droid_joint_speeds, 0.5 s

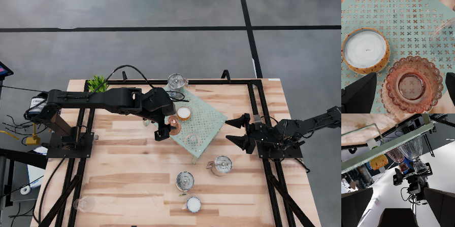R joints 17 11 4 4 27 27, 9 -213 216, 18 98 -5, -88 18 44, 80. L joints 4 95 85 -39 -1 0, 40 6 233, 6 -64 -77, -100 -10 0, 58. Camera -255 10 934, 42 1 -91, 0 -100 0

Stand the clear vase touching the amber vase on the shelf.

[0.00, 0.00, 0.00, 0.00, 0.00, 0.00, 0.00, -0.03, -0.30, -0.15, -0.15, 0.06, 0.09, 0.27]
